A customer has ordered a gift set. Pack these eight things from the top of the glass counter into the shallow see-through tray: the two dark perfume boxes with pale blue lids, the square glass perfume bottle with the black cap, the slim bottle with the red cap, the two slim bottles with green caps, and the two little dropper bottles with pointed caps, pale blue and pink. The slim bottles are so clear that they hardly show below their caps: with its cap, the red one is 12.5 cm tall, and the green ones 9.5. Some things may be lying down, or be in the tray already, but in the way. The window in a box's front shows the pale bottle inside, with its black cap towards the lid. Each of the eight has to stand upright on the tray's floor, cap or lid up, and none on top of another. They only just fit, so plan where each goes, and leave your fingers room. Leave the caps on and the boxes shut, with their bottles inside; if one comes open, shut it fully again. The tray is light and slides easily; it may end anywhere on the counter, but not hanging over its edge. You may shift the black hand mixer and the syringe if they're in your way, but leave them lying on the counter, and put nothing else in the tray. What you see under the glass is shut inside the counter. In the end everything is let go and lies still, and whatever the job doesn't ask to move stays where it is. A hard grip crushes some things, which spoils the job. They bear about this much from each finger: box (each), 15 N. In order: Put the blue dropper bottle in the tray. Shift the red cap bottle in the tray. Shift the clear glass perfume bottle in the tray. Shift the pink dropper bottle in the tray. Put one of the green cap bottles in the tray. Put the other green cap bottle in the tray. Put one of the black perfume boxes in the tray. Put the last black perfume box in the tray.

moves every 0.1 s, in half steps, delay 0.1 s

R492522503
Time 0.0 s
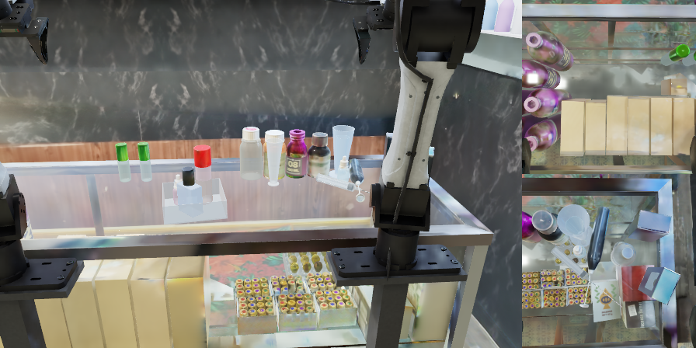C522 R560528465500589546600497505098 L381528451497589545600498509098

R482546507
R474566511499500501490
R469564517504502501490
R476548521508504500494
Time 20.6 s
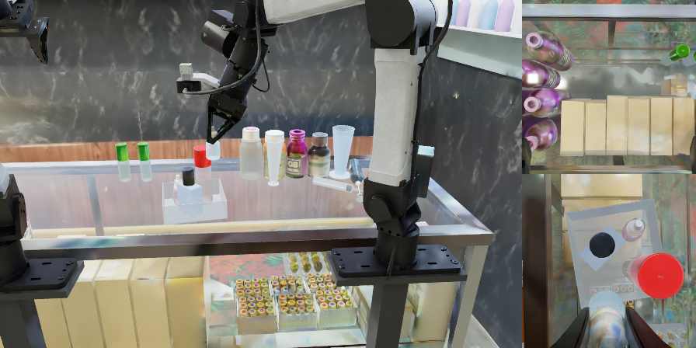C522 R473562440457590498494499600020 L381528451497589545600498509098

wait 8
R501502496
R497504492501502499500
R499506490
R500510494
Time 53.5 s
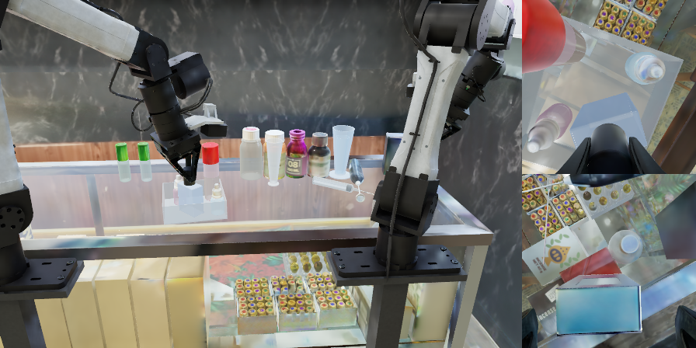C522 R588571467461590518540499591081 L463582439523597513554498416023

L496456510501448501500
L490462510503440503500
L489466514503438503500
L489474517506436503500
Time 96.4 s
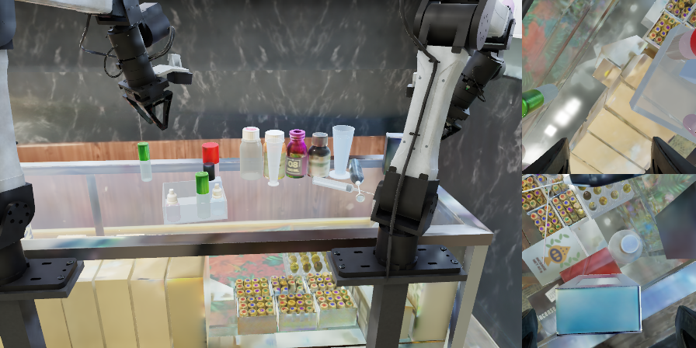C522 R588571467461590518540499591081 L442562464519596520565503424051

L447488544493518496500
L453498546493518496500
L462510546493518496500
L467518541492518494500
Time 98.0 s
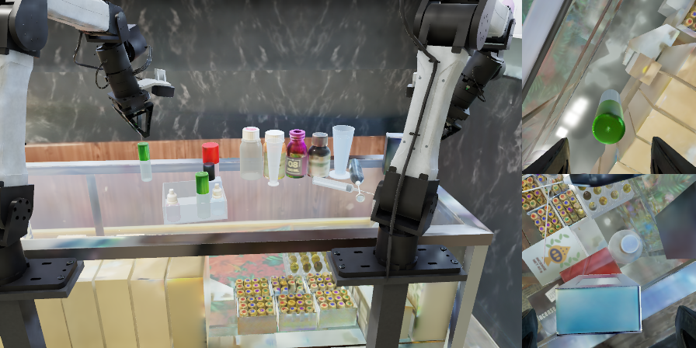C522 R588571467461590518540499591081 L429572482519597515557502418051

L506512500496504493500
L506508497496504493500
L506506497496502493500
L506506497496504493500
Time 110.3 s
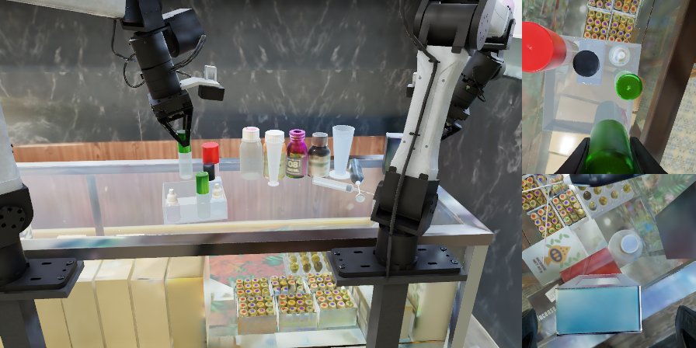C522 R588571467461590518540499591081 L462564437525597507533498406024

L501514501
L503512503
L503512503
L503512503
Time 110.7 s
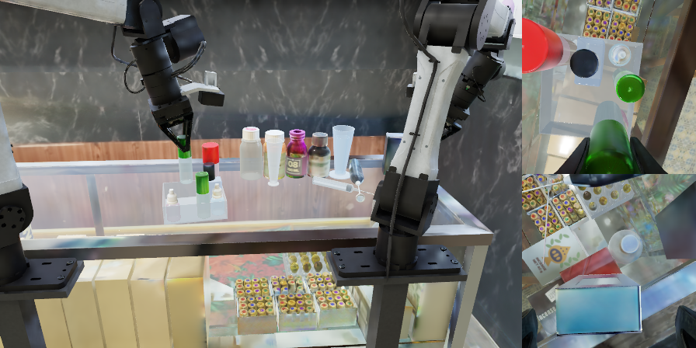C522 R588571467461590518540499591081 L462566437525597507533498406024

L503514503
L501512501
L501512501
L503514503
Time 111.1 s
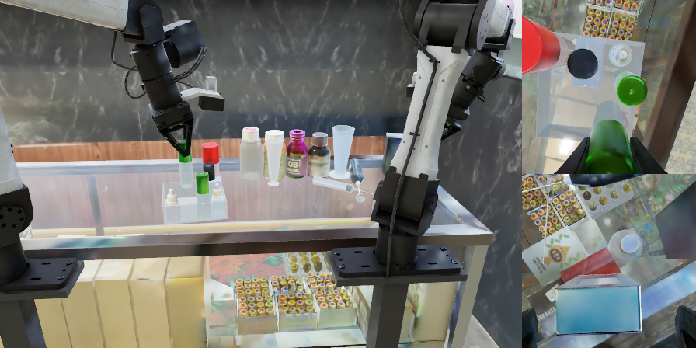C522 R588571467461590518540499591081 L462569437525597507533498406024

L501512501
L501514501
L503514503
L503512503
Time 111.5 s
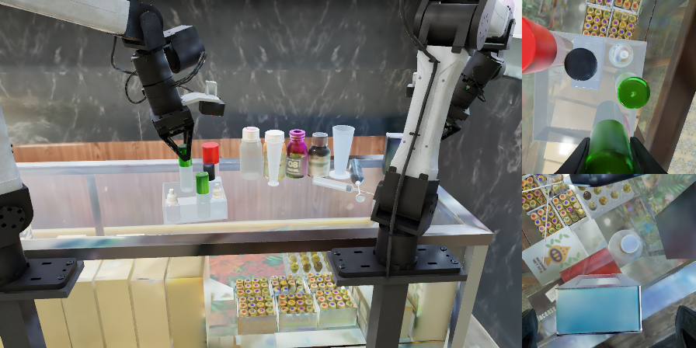C522 R588571467461590518540499591081 L462571437525597507533498406024

L503512503
L503516503
L501516501
L501516501
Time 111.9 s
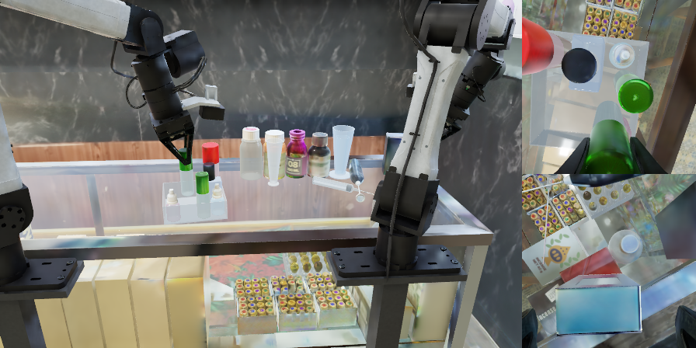C522 R588571467461590518540499591081 L462573437525597507533499406024

L503516503
L503514503
L503516503
L503518503
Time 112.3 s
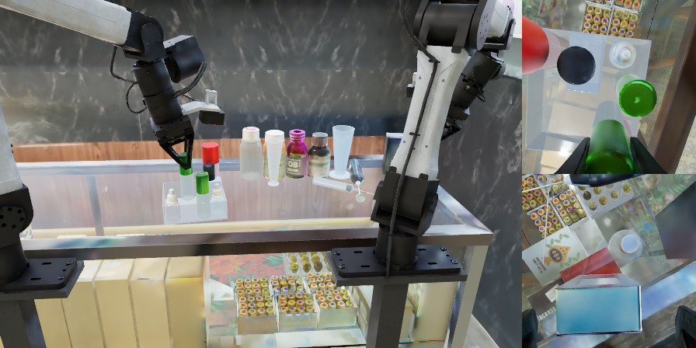C522 R588571467461590518540499591081 L462575437525596508533499406024

L501518501499500501500
L503518497
L503518494
L503520492
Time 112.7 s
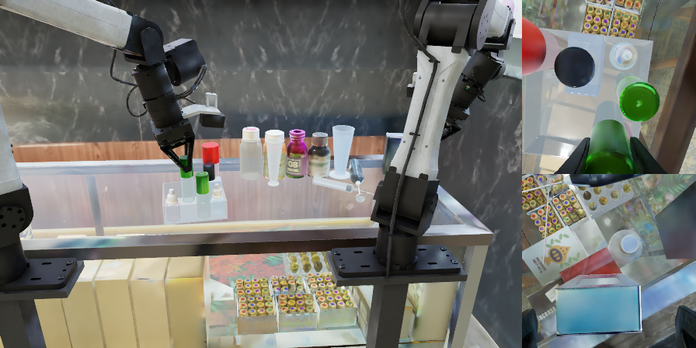C522 R588571467461590518540499591081 L463577437525596508533499406024

L503518492
L504516493
L504514493
L504514493
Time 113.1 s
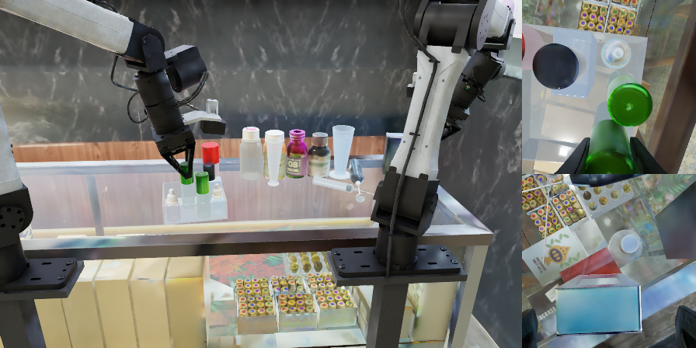C522 R588571467461590518540499591081 L463579435525597507533498406024

L504514493
L504512493
L501514496499500501500
L500514497
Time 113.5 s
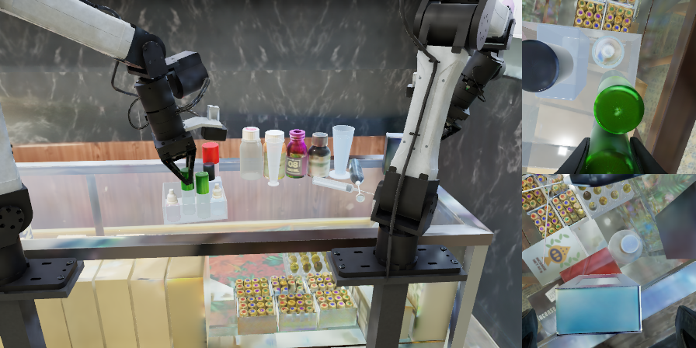C522 R588571467461590518540499591081 L463582434524597507533498406024

L500510500
L500510500
L500506500
L500506500
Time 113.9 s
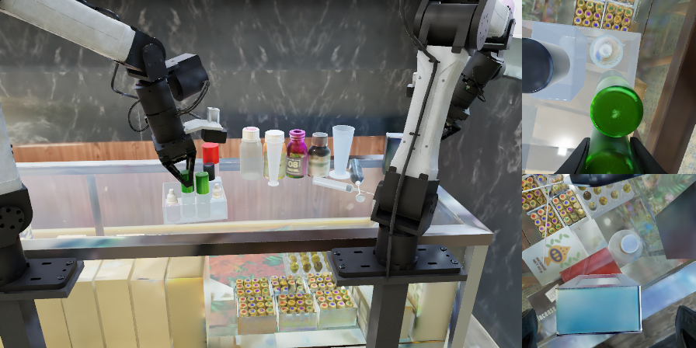C522 R588571467461590518540499591081 L463582434524597507533498406024

L500506500
L500506500
L500504500
L500504500
L500504500
L500504500
L500504500
L500504500
L500504500
L500504500
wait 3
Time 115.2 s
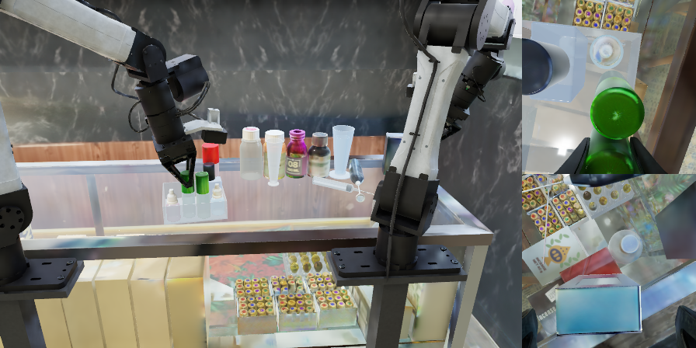C522 R588571467461590518540499591081 L463583434524597507533498406024

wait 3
R494504497501496499500 L500502500
R489508494500494497500 L500504500
R490516496 L500504500500500500514
R493522499501496496500 L500504500500500500509
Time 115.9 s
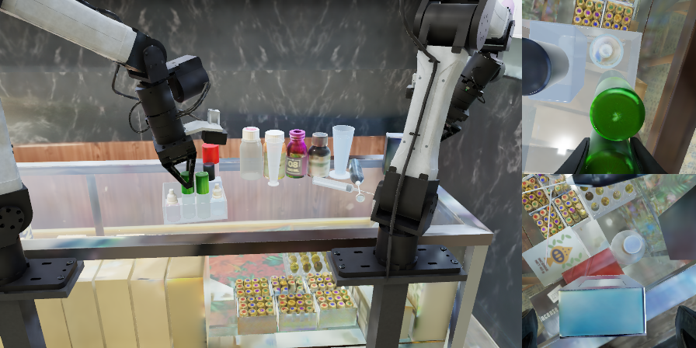C522 R587572466460590517540501592081 L463583434524597506533498406026

R500524503504496496500 L500486500500500500505
R501528504506496494500 L500468500
R504528507506498494500 L500454500
R504530507506498494500 L500442500
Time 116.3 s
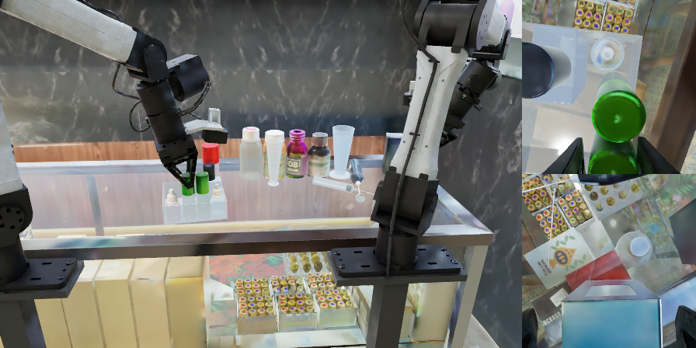C522 R586576465459590516540502592081 L464582434525597507533499406033

R504526507506496494500 L493438493
R504526507506496494500 L486436489
R506520506504498496500 L468426487497496503500
R506516503 L448416487497494503500
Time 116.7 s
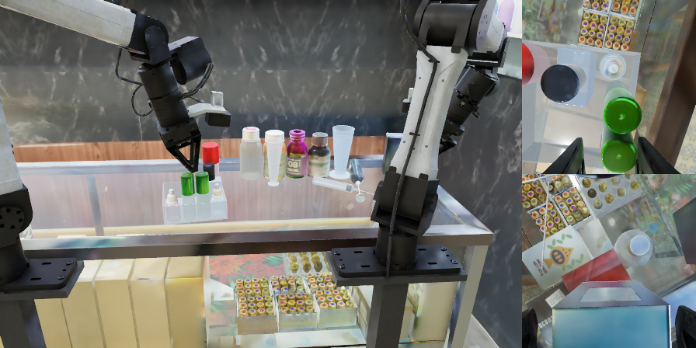C522 R586580465460590517540501592081 L466574436526596508533499406033

R507512501 L439416487497492503500
R506510500 L419428490500488500500
R504510499 L404448491499484499500
R503510500 L394466487499484499500
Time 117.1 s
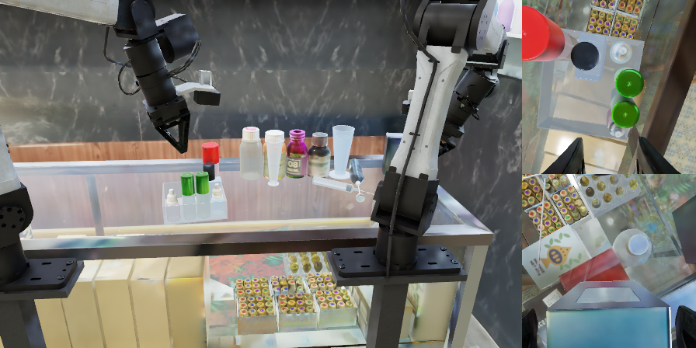C522 R587580466460590517540500592081 L459565437526596511539500408033

R503508500 L391478481497486500500
R503508500 L395484477494490500500
R503508500 L398482477494492500500
R503506500 L431486473493498499500
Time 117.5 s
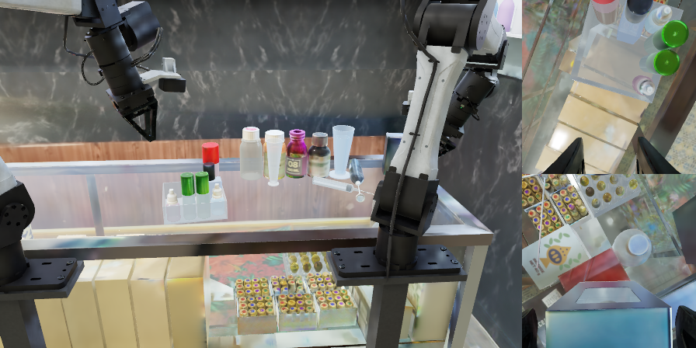C522 R587581466460590517539500592081 L443560440525595517551502414033

R503504500 L434488470494500497500
L429490469493498496500
L411488470494492494500
L435488469494498494500
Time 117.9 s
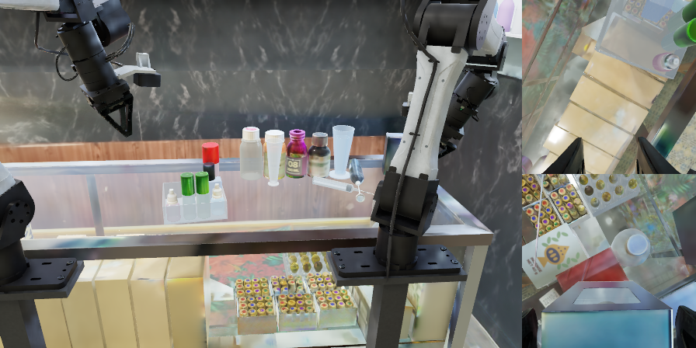C522 R587581466461590518538499592081 L431559441524595519557502418033

L442488467494500494500
L439488467494500494500
L421486471496494493500
L444486469497500494500
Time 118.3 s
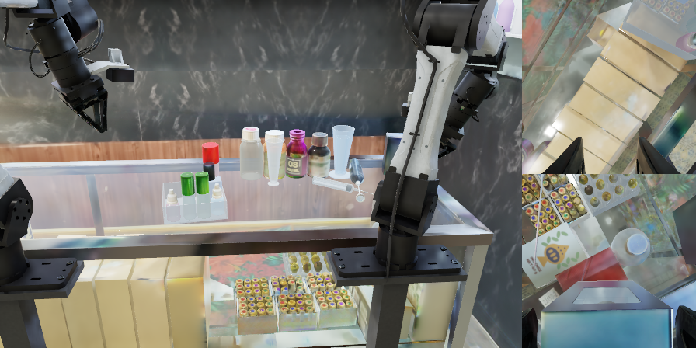C522 R587581466461590518538499592081 L419557442523595522564502423033

L451484467499502493500
L448484470499502490500
L435482474500496489500
L455482474501500490500
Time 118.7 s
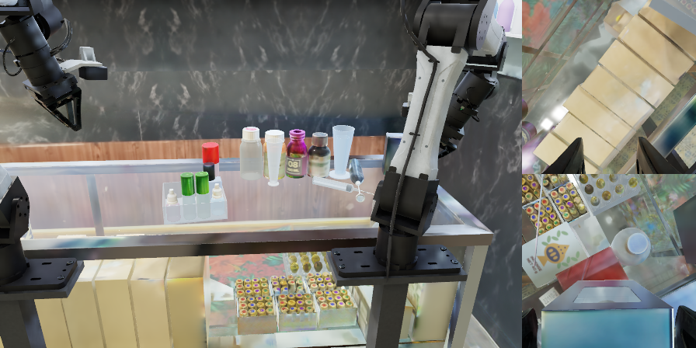C522 R587581466461590517538499592081 L406557441521595523571502429033

L473482476503506492500
L480482480503506492500
L477482483503504492500
L480482486503504492500
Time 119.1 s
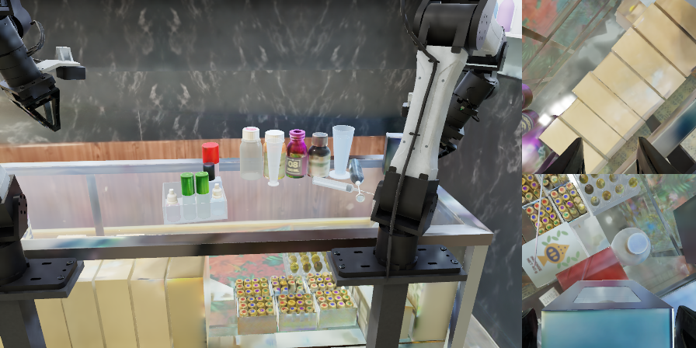C522 R587581466461590517538499592081 L398556441521595525574502432033

L489484486501506490500
L496488487501506490500
L497488486499504490500
L500488486500504492500
